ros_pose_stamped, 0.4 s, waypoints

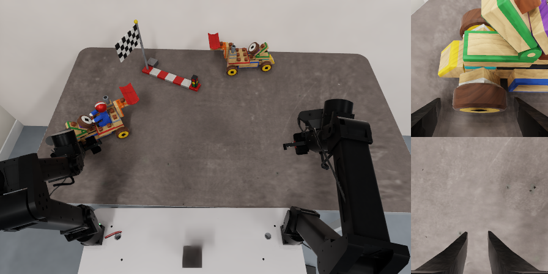R 233 -334 174, 42 5 -91, 14 -99 1, 19. L 291 418 33, 61 35 -71, 50 -87 0, 70. Camera -142 -32 836, 52 -1 -86, 0 -100 1
right_pose: {position: {x: 0.2327, y: -0.3336, z: 0.1737}, orientation: {x: -0.974, y: -0.069, z: -0.216, w: 0.010}}
right_gripper: {position: 0.0188}
left_pose: {position: {x: 0.2914, y: 0.4182, z: 0.0331}, orientation: {x: -0.893, y: -0.240, z: -0.368, w: 0.097}}
left_gripper: {position: 0.0703}

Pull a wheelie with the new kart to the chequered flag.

right_pose: {position: {x: 0.2328, y: -0.3337, z: 0.1737}, orientation: {x: -0.974, y: -0.068, z: -0.216, w: 0.010}}
right_gripper: {position: 0.0187}
left_pose: {position: {x: 0.2982, y: 0.4202, z: 0.0260}, orientation: {x: -0.893, y: -0.235, z: -0.372, w: 0.094}}
left_gripper: {position: 0.0664}
